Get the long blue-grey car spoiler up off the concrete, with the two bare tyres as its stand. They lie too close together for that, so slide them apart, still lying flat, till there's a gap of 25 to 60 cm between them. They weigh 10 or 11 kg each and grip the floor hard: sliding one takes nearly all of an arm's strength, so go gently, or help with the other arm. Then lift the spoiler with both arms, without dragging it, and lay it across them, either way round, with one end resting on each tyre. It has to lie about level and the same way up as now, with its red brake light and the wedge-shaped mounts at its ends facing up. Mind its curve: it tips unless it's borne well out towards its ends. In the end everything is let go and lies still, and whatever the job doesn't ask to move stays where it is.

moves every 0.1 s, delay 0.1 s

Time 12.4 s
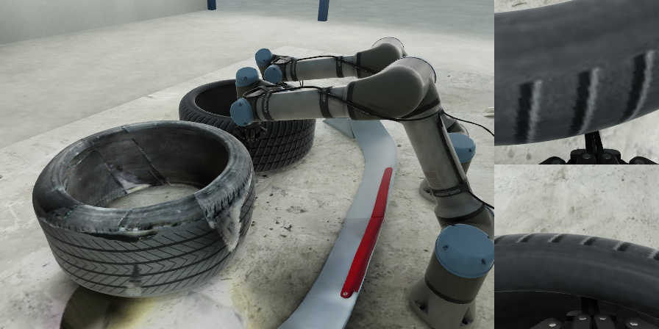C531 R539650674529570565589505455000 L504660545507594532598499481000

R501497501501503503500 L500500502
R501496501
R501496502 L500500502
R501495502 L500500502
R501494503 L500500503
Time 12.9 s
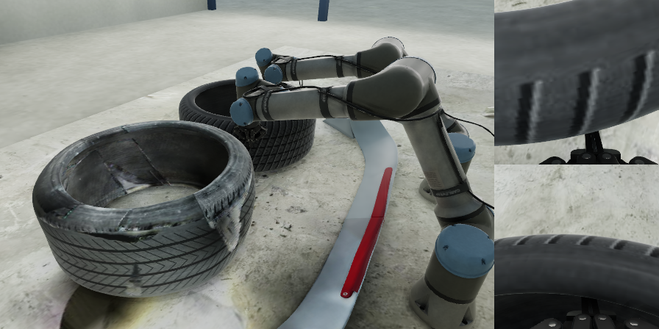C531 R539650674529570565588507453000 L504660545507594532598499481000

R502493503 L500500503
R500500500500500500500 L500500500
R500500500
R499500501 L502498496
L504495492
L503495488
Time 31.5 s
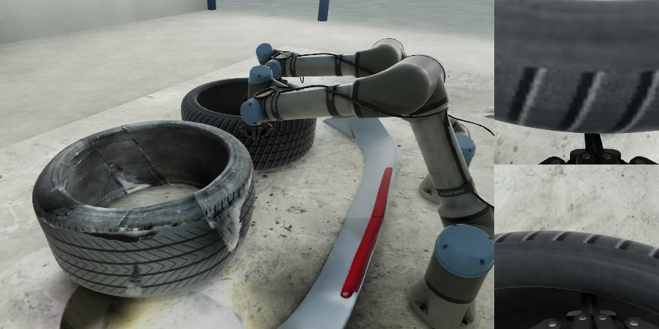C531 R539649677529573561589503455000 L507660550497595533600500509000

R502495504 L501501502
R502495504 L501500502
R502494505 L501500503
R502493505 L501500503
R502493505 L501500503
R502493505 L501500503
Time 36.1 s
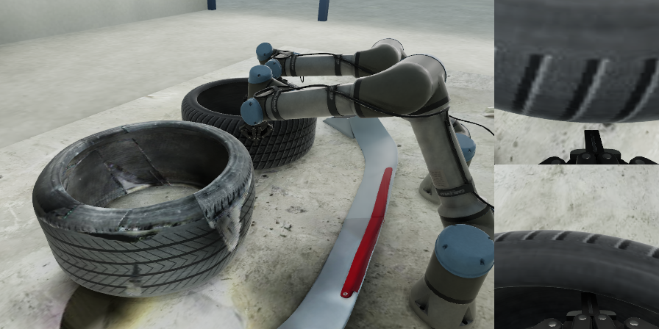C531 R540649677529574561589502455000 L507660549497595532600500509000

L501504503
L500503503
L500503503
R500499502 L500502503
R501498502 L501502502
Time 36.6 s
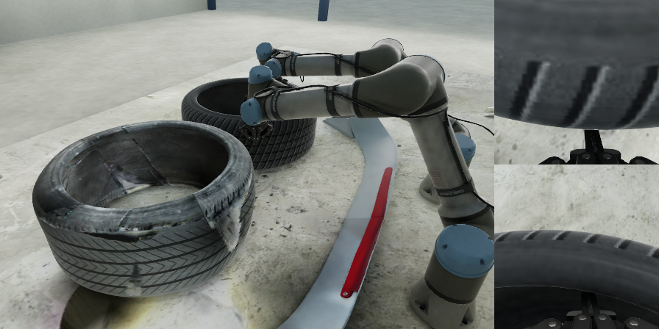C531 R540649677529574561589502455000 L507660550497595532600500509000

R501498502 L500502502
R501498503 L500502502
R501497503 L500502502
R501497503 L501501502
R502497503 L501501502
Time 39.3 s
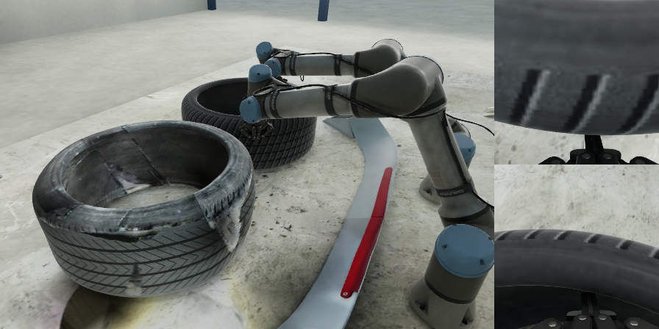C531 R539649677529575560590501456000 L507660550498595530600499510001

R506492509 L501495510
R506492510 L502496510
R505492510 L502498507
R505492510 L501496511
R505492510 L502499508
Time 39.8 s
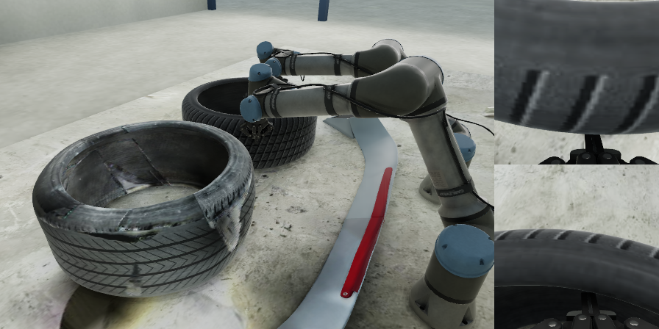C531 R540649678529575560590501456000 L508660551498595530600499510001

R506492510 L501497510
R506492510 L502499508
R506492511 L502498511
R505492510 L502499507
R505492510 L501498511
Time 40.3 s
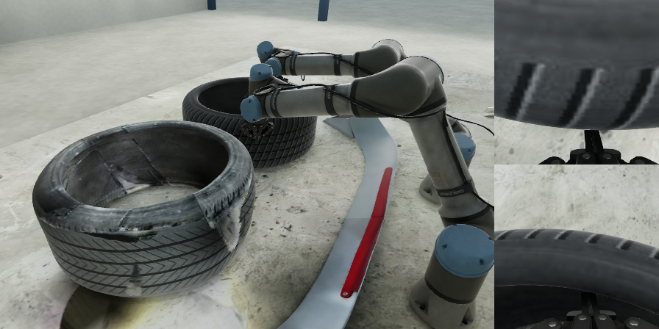C531 R541649680529575560590501456000 L508660553498595530600499510001

R505492510 L502499507
R505492510 L501498510
R505492510 L502499507
R506492511 L501498510
R506492510 L502499507
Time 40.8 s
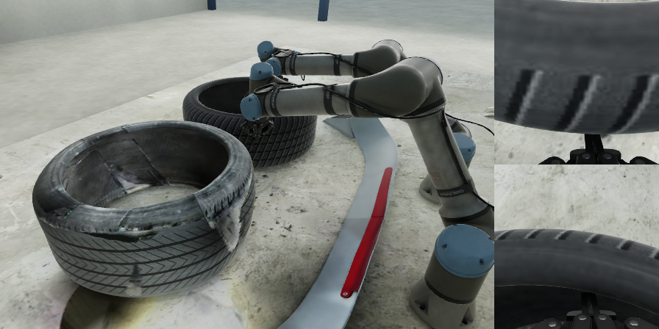C531 R541649681529575560590501456000 L509659554498595530600499510001

R506491511 L501498511
R506492510 L502500507
R506491511 L502499510
R505491510 L502500507
R506491511 L502499510
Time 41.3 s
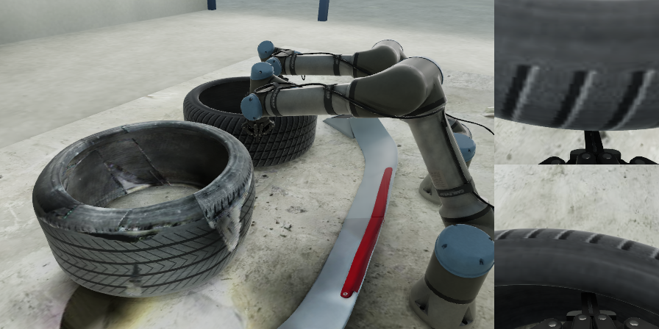C531 R541649682529575560590501456000 L509659555498595531600499510001

R506491511 L502500507
R506491511 L501499510
R500500500500500500500 L500500500500500500500
R500500500 L500500500
R500500495
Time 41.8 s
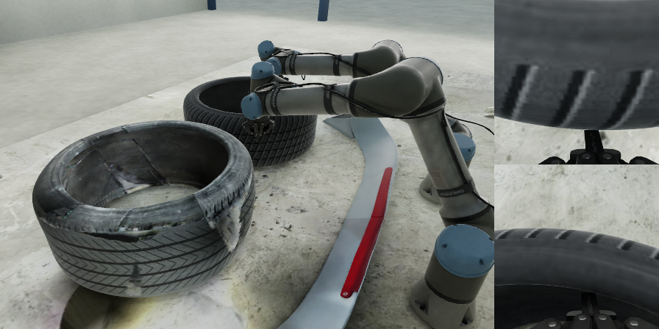C531 R542649682529575560590501456000 L509659556497595531600500510000

R500498496 L501502498
R500500496
hold
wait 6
R501501501502501500500 L500501501500503500500
R501502502504502501500 L501502501501505500500
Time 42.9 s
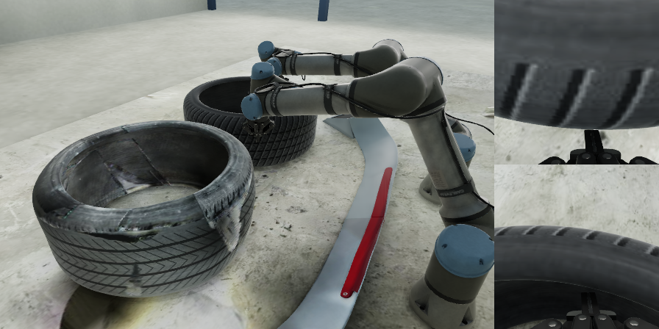C531 R542649681529575560590501456000 L509659555498595531600500509000

R502503503505502501500 L501503501501507500500
R502502502504501501500 L501505500501506500500
R502502502504501500500 L500504500501506500500
R502501502503501500500 L500505500501505500500
R501501502 L500505500500504500500
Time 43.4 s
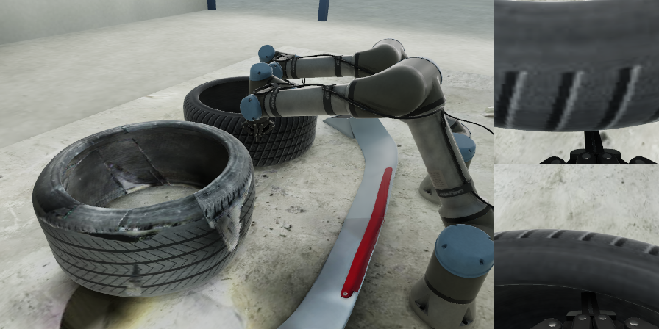C531 R543650682530570564589505454000 L509659556500594533600500499000

R501500501 L500504501
R501499502 L500503501
L500503501
R501498502 L501503501
R501498501 L501502501
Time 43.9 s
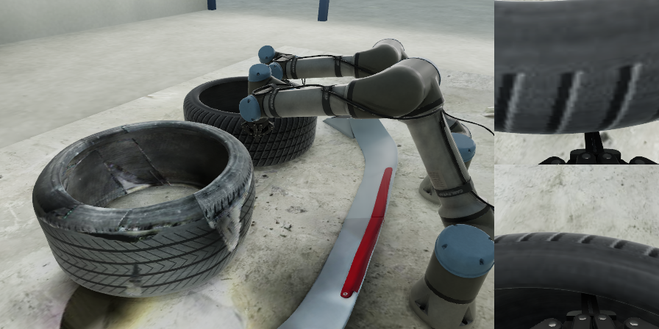C531 R543650683530570565589505454000 L509660556501595533600500498000

R501498501
R501498502
R501497502 L500499501
R501497502
R501496503
R501495503 L500499502
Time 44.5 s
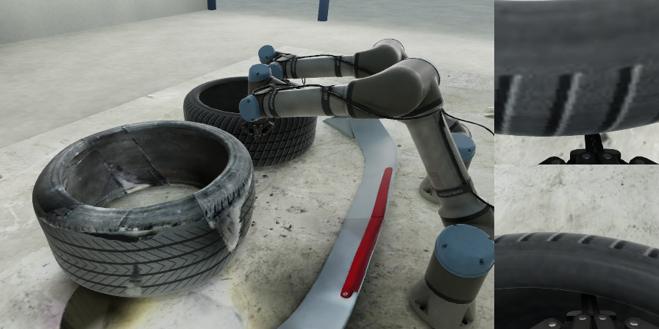C531 R543649683530571564589505454000 L509660556501595532600500497000

R501495504 L500499502
R502494504 L500499502
R502493505 L501498502
R502493505 L501498502
R502493505 L501498502
R502493505 L501498502
R502493505 L501498502
R502493505 L501498502
R502493505 L501498502
R502493505 L500498502
R502493505 L500498502
R502493505 L501498502
R502493505 L501498502
R502493505 L500498502
R503492506 L501498503
R504491507 L501498503
R504491508 L501498504
R505490509 L501498504
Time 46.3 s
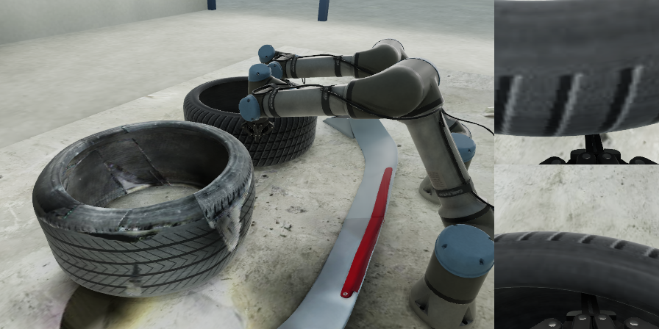C531 R543649683530571564589504454000 L509660556501595532600500498000

R505490509503501501500 L501498504
R505490509503501501500 L501498504
R506489510503501501500 L501498505
R506490510 L501498505
R506490510 L501498506
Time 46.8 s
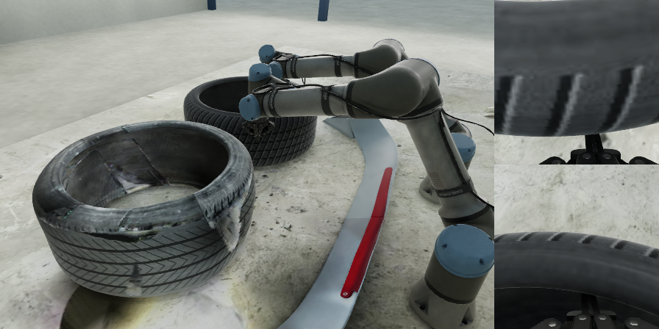C531 R543650683530571564589504454000 L510660557501595532600500498000

R507488511 L501498506
R507488511 L502498507
R507487512 L502498507
R507487514 L501496509
R506487512 L502497508
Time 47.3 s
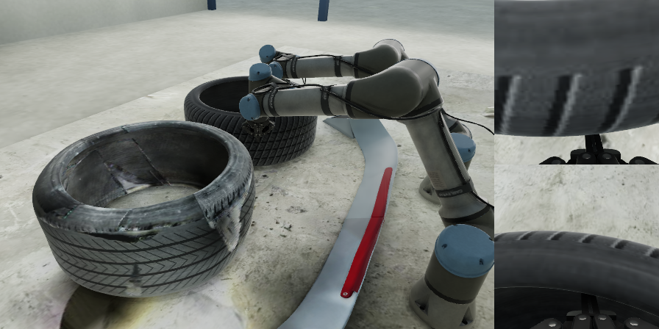C531 R544650684529571564589504454000 L510660557501595531600500498000

R507486513 L501496509
R507486512 L502497508
R507486512 L501494511
R500500500500500500500 L500500500500500500500
R500500500 L500500500
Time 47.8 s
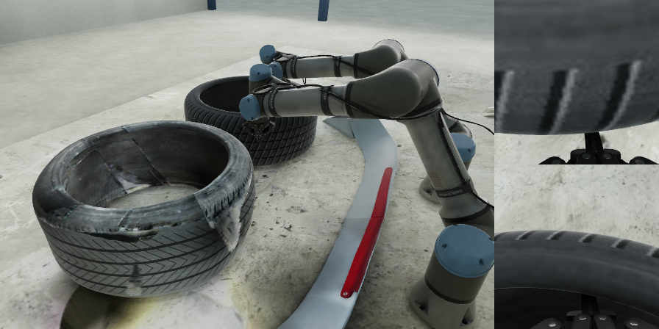C531 R544650685529571564589504454000 L511661558501595531600499498000

R499500499
L501502497
L500498499
L500498499
L500498499
L499498499
L499498499
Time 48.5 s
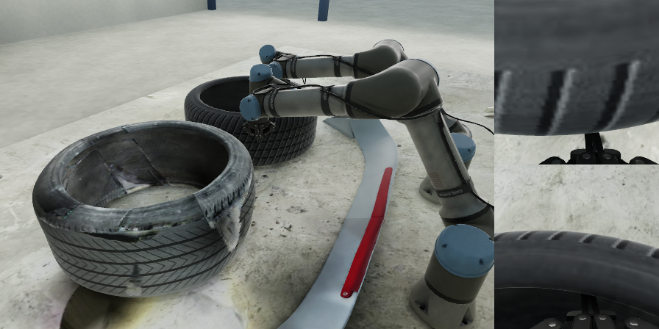C531 R544650685530571564589504454000 L511661558501595531600500498000

hold
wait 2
R500501497500501501500 L499499498
R499502495 L498498496
R505503487500506501500 L490499494500503500500
R510501483500509500500 L484500493500506500500
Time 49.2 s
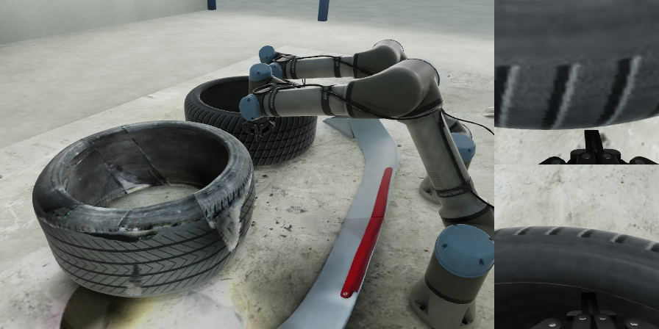C531 R544651684530571563588504453000 L510660557501595531600500498000

R521500473501517500500 L470500495500510500500
R526499468501520500500 L463502498500511500500
R530498461501525501500 L454502503501513500500
R529498458501525501500 L453503505501514500500
R525496458501524501500 L456503508501514499500
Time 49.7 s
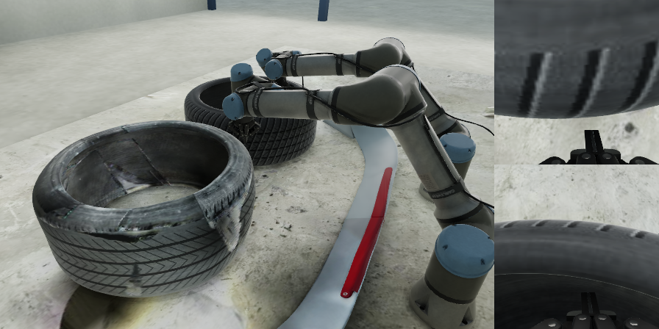C531 R554653670547571553572504430000 L495660556506595531598500482000

R521495460501522500500 L461503509500513499500
R515494470501517501500 L471504510500510500500
R512495478501513501500 L479503510500507500500
R507499489500506500500 L490504506500503500500
R503497495 L496503503
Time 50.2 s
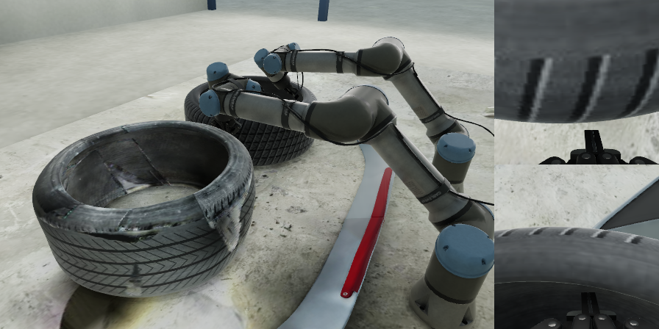C531 R562652656560570539549506413000 L481660560511595531594500466000

R500497499 L500503500
hold
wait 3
R500498500 L500502501
R500497500 L501502502
R499496500500501500500 L501502503500499500500
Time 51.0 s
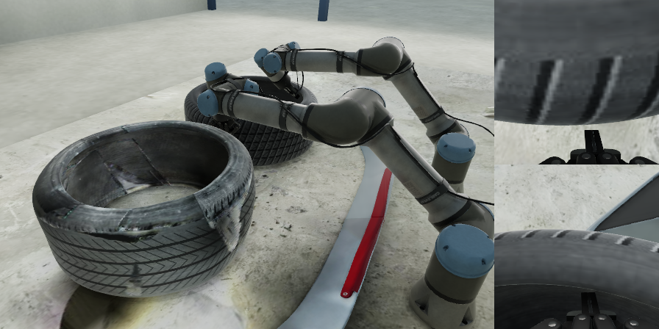C531 R562651655560570538548505413000 L480660560511595530594500466000

R500497500 L501500503
R499498500 L500501503
R500501500500501500500 L501501503
L501501502
R500501501 L501500502
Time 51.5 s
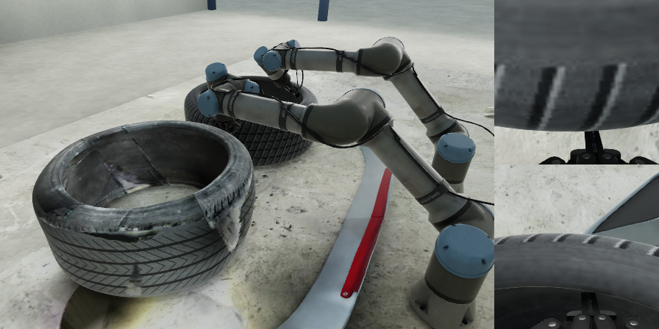C531 R562649655560571537547506412000 L481661561511595531594500466000

R501501501
R501501502
L501501501
R501499502 L502501501
L502500502
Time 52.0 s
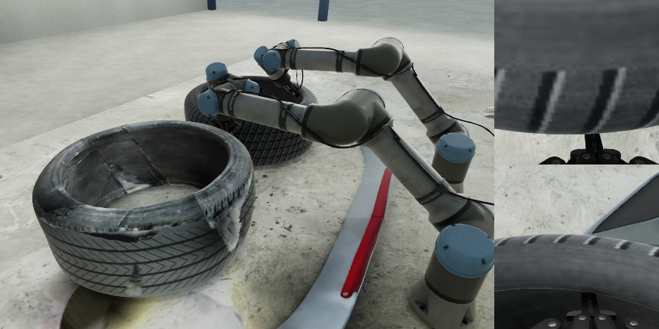C531 R562649656561571537547506412000 L481661562511595531594500466000

R501498501 L501500502
R500498501 L501499502
R500498501 L501499502
R500498502 L502499503
L502499503
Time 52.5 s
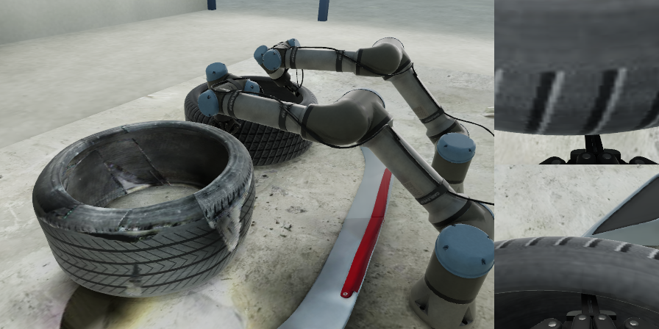C531 R562648656561571537547506412000 L481661562511595530594500467000

L502499503
L502499503
L502499503
L502499503
L502499503
L502499503
L502499503
R501500500 L502498503
R502499500 L502498503
R502499501 L502497503
R502498501 L502497503
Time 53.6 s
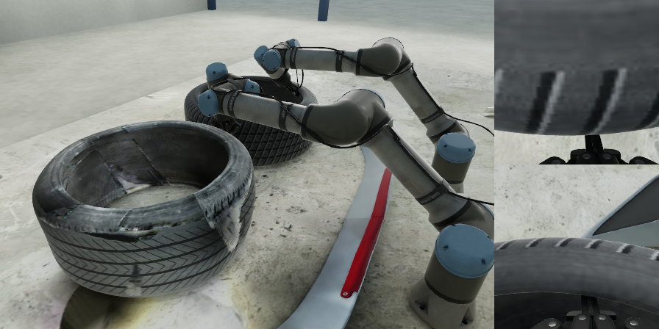C531 R562649656561570537547505412000 L481661562511595530594500467000

R502497501 L502497503
R502497500 L502497503
R502496501 L502496503
R502496501 L502496503
R502496501 L502496503
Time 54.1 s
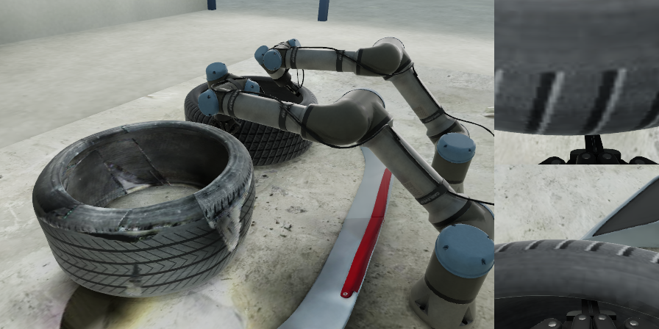C531 R563649657561570537547505412000 L481661561511595530594499467000

R502496501 L501497503
R502496501 L501497503
R502496501 L502497503
R502496501 L502497503
R502496501 L502497503
R502496501 L502497503
R502496501 L502497503
R502495501 L502497504
R503494502 L502497505
R503494503 L502497505
R503493503 L503496505
R503492504 L503496505
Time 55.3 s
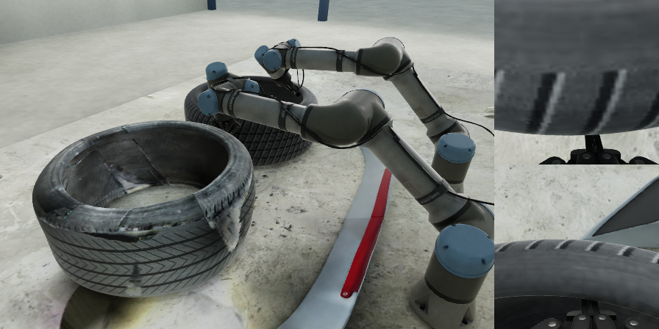C531 R563649657561571537547505412000 L481661561511595530594499467000

R503492504 L503496506
R503492505 L504496506
R503492506 L505497506
R503492506 L505497506
R503492507 L505497507
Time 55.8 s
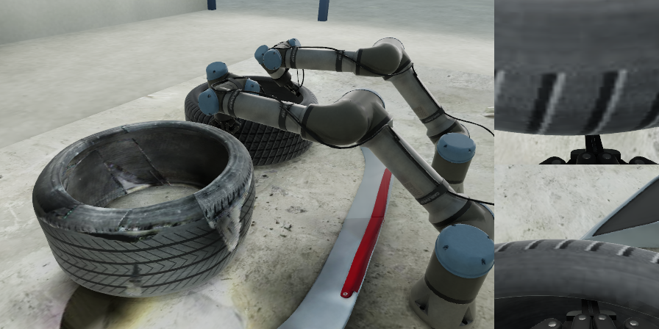C531 R563649657561571536547504412000 L481661562511595530594499467000

R503492508 L506497507
R503492509 L507497507
R503492508 L507497507
R503492509 L507497507
R503492509 L507497507
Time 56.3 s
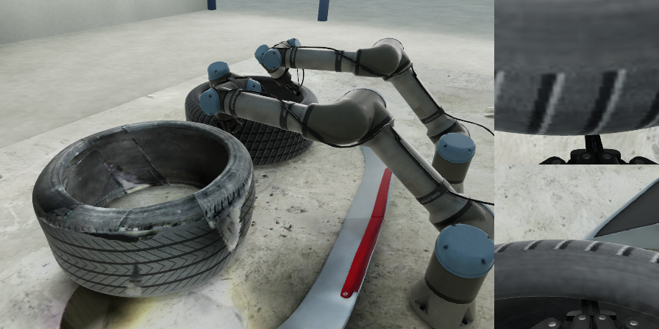C531 R563649658561571536547504412000 L482661563511595530594499467000

R503492510 L508497507
R503492509 L508497507
R503492509 L508497507
R503492509 L508497507
R503492510 L508497507
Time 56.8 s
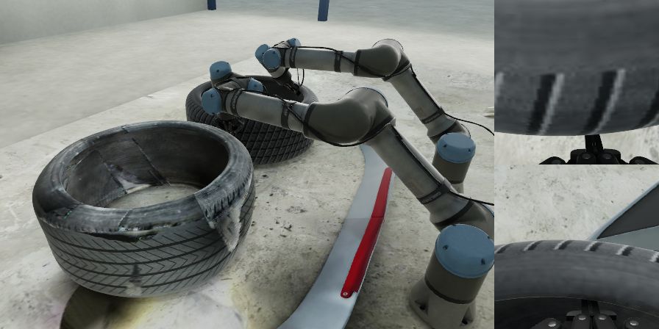C531 R564649661561571536547504412000 L484661563511595530594500467000

R503492510 L508497507
R503492509 L508497507
R503492509 L508497507
R503491509 L508497507
R503491510 L508497508
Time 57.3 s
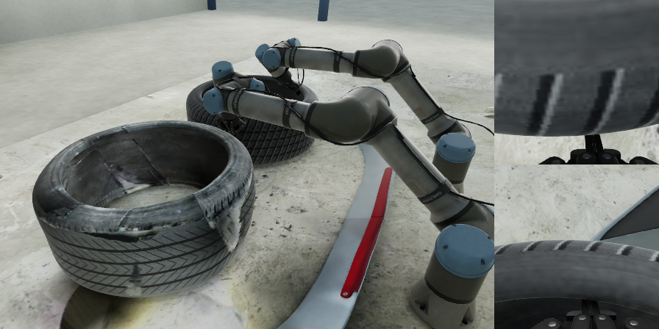C531 R564649663561571536547504412000 L486661564511595530594500467000

R503492509 L508497508
R503491509 L508497507
R503491509 L508497507
R503491510 L509497507
R503491509 L508497507
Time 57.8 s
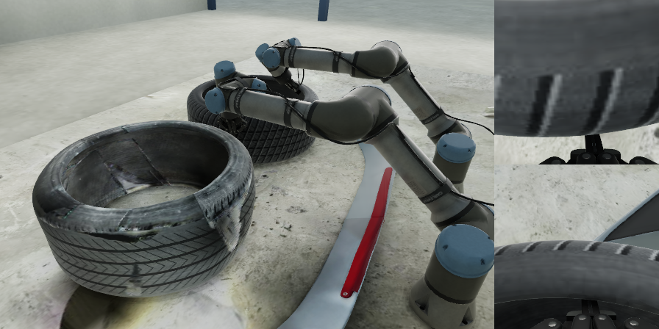C531 R564649665561571536547504412000 L487661565511595530594500467000

R502491509 L508497507
R502491509 L508497507
R502491510 L508497507
R502491509 L508497507
R502491509 L508497507
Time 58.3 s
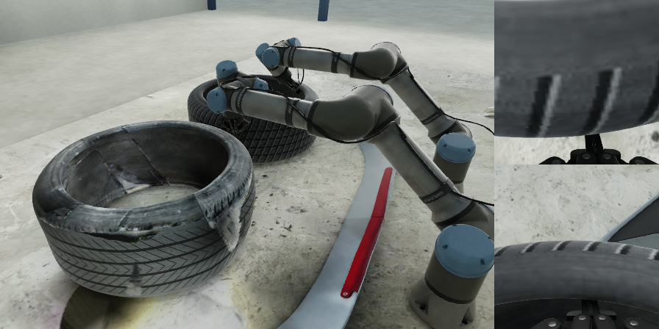C531 R564649667561571536547504412000 L489661566511595530594500467000

R503491509 L508497507
R503491509 L509497507
R503491510 L509497508
R503491510 L509497508
R502491510 L508497508
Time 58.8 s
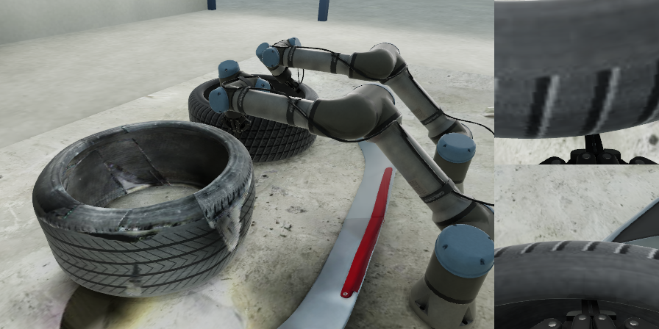C531 R565649670561571536547504412000 L491661568511595530594500467000

R502491508 L508497507
R502491509 L508497507
R502491509 L508498507
R502491510 L509498507
R503491509 L509497507
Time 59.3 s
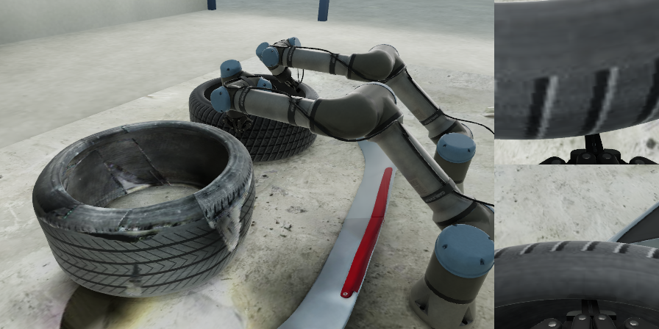C531 R565649671561571536547504412000 L493661568511595530594500467000

R503491509 L509497507
R503491509 L508497507
R503491510 L509497508
R503491510 L509497508
R503491509 L509497507
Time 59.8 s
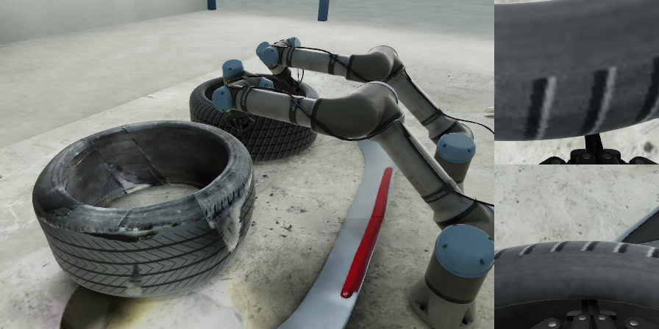C531 R565649673561571536547504412000 L494661569511595530594500467000

R502491509 L508497507
R502491509 L508497507
R502491508 L507497506
R502491506 L506497505
R501491506 L506497505
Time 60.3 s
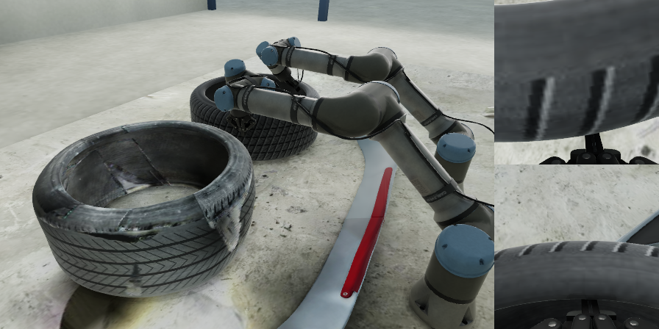C531 R565649675561571536547504412000 L496661570511595530594500467000

R501491507 L507497505
R501491507 L507497505
R501491507 L506497505
R501491506 L506497505
R500491506 L506497504
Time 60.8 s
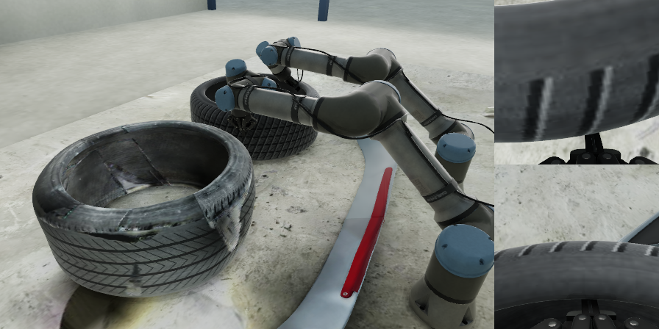C531 R565649676561571536547504412000 L497660571511595530594500467000

R500491505 L505497503
R500492505 L505497503
R500492505 L505497503
R500492505 L505497503
R499492506 L505496503
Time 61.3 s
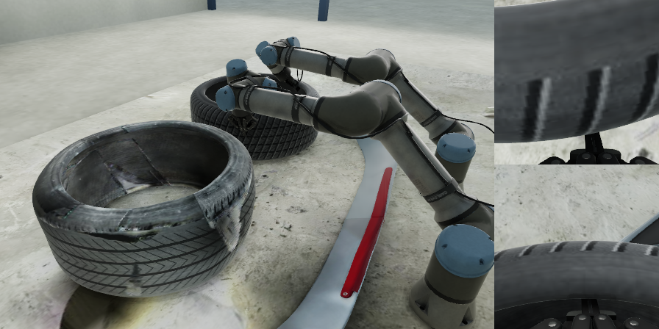C531 R565649677561571536547504412000 L497660571511595530594500467001

R500493505 L504497502
R499493505 L505497502
R500492505 L504496502
R499488506 L504496503
R500500500500500500500 L500500500
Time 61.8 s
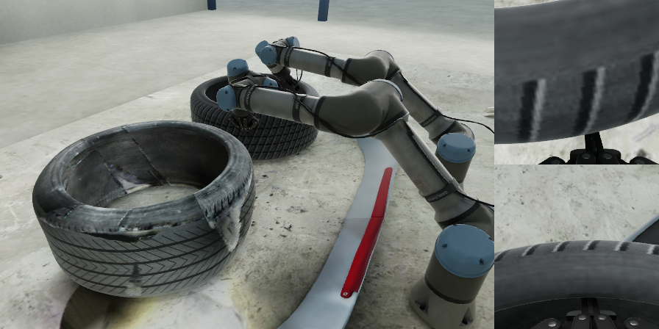C531 R564649678561570536547504412000 L498660571511595530594500467001

R500500500
R499503495 L499500499
R499500494 L500498498
R498497496 L500498498
R499497498 L499497499
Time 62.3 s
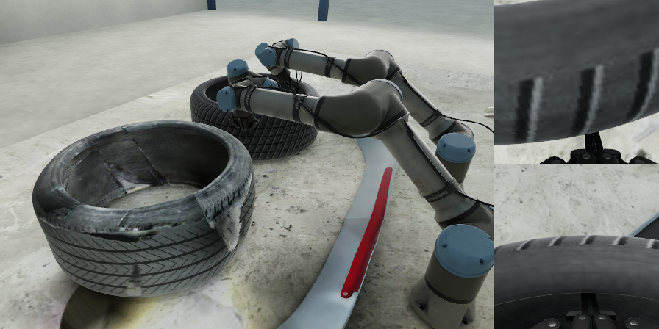C531 R564650677561570536547504412000 L499661571511595530594500466000

R499497499 L498497500
R499497499 L499497500
R499497499
hold
hold
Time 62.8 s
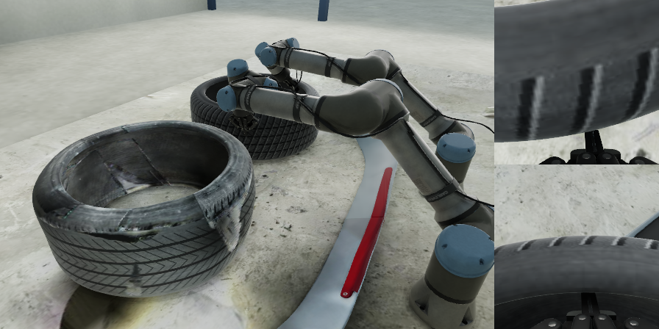C531 R564650677561571536547504412000 L498660571511595530594500466000

hold
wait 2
R501500501500494500500 L500501500499494500500
R501499501501488500500 L499501500500489500500
R502499501501487499500 L500502500500488500500
R501498502501488500500 L501501501500489500500
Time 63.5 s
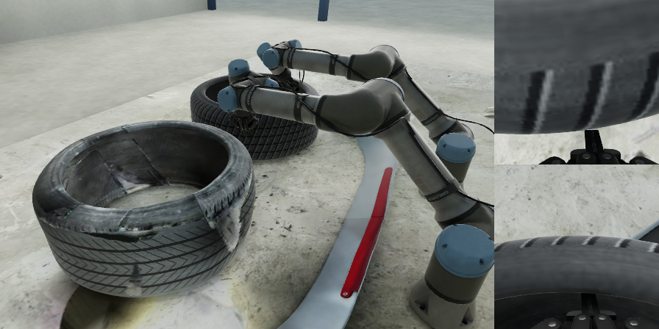C531 R564649677558571541554505416000 L498660571509595531597500474000

R501500502501489500500 L501501501500489500500
R502499502501491500500 L501500501500492500500
R501498501501496500500 L501500502
R501498501 L501500502
L502500502
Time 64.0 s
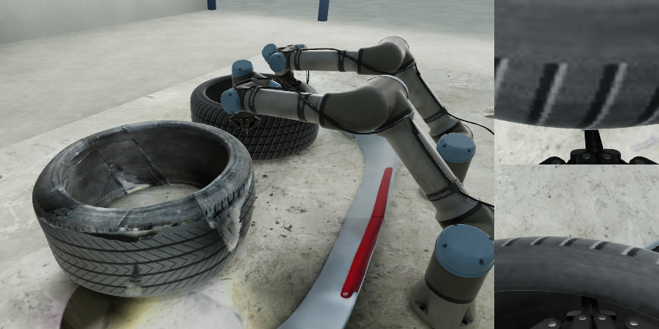C531 R564649678552570549564506423000 L498660571505595532599500486000

R502499501 L502502502
R502500501 L502502502
R502500501 L502502502
L502503501
L501503501
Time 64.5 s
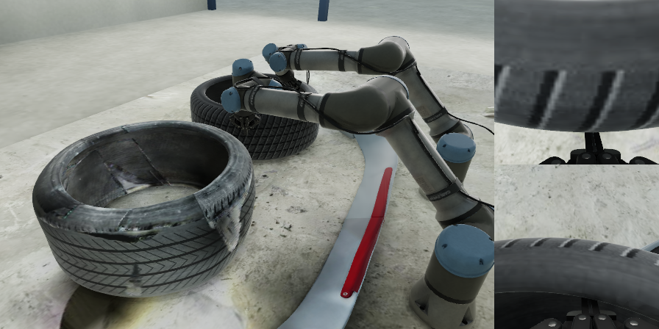C531 R565649678552570549564506423000 L498660571505595532599500485000

L501502500
hold
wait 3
R502498502 L500499502
R502497503 L501499502
R502496503 L501499503
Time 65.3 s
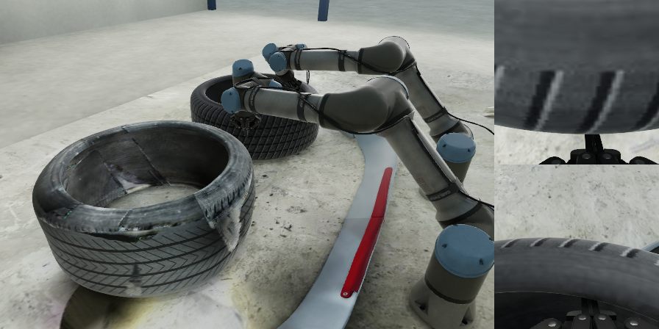C531 R565649678552570549564506424000 L498660571505595532599500485000

R502495504 L502498504
R502494505 L502498504
R503493506 L503498505
R503493507 L504498505
R503493508 L504498506
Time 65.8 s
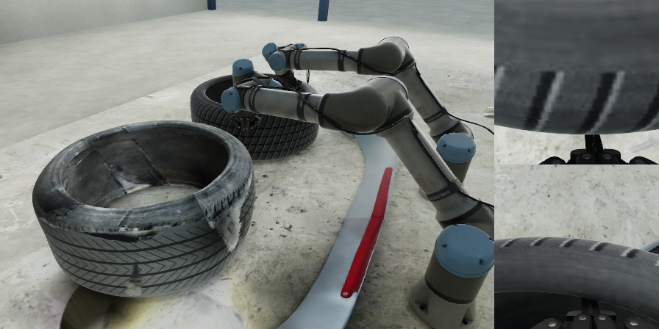C531 R565649678552571548564505423000 L499660571505595531599500486000

R502493509 L505498506
R502493509 L505498506
R502493509 L506498506
R502493510 L506498506
R502493511 L507498507
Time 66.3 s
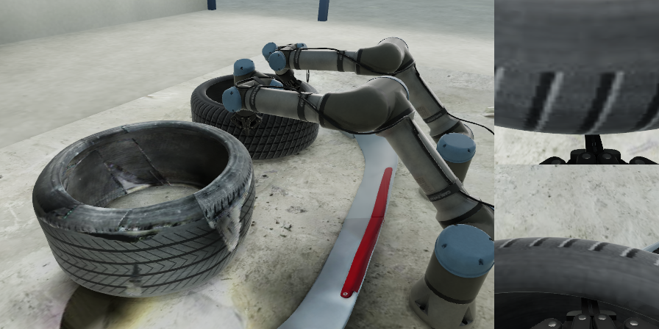C531 R565649679552571548564505423000 L500660572505595531599500486000

R502493511 L507498507
R503493510 L506498507
R503493510 L507499507
R502493510 L507499507
R502493511 L507499507
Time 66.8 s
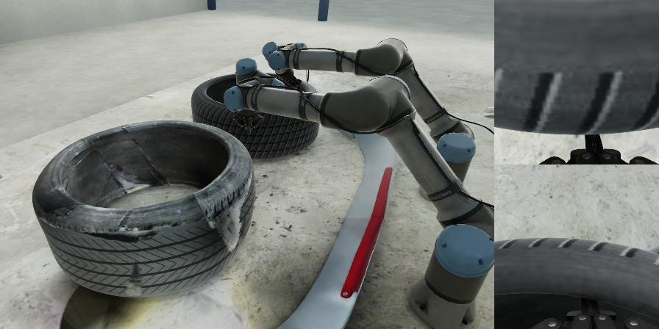C531 R565649681552571548564505423000 L501660573505595531599500486000

R502493511 L507499507
R503493511 L507499507
R503492510 L507499507
R503492511 L508499507
R502493511 L508499507
